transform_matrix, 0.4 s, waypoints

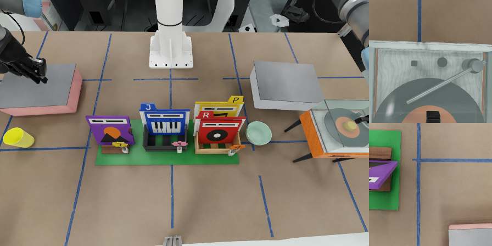R 438 -452 302, 0 0 -100, 0 -100 0, 21. L 630 672 313, 0 -1 -100, 100 -4 0, 15. Camera 853 14 801, -42 6 -91, 5 100 4
right matrix: 1.000 -0.002 0.004 0.438 -0.002 -1.000 0.000 -0.452 0.004 0.000 -1.000 0.302; gripper: 0.021
left matrix: 0.036 0.999 0.000 0.630 0.999 -0.036 -0.006 0.672 -0.006 0.001 -1.000 0.313; gripper: 0.015

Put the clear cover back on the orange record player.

right matrix: 1.000 -0.002 0.005 0.438 -0.002 -1.000 0.001 -0.452 0.005 -0.001 -1.000 0.302
left matrix: 0.033 0.999 -0.004 0.629 0.999 -0.033 -0.004 0.674 -0.004 -0.003 -1.000 0.308; gripper: 0.000
